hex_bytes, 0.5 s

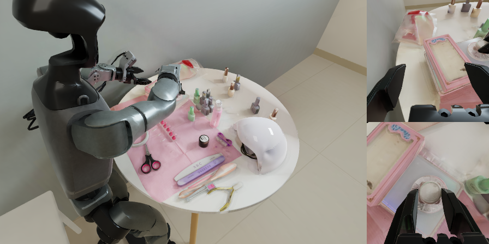R -31 576 680, 9 79 60, 99 0 -14, 29. L -157 543 745, 80 42 43, 48 -1 -88, 81. Camera 626, 0 74 67, 100 0 0

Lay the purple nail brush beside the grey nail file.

80C8177FC7D980980407F800800800800800800001
